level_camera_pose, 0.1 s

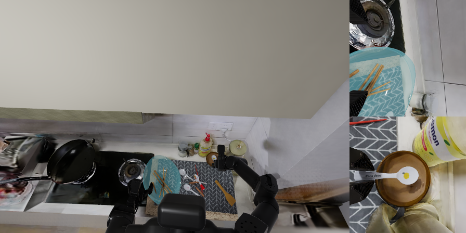R 336 1301 615, 3 94 35, 100 0 -7, 16. L -185 1208 462, 14 57 81, 98 3 -19, 105. Camera 1390, 1 76 65, 100 -2 0
R584825404503594535600500493016 L454802365514557581598503481105

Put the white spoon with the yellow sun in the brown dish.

R585828406504594534599499489000
